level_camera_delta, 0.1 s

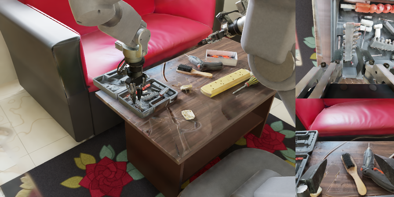R 250 515 1124, -60 58 55, 67 -1 74, 88. L -45 670 893, 0 100 1, 70 -1 71, 25. Camera 705, 0 59 80, 100 0 0

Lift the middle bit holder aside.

L500510496499500500513
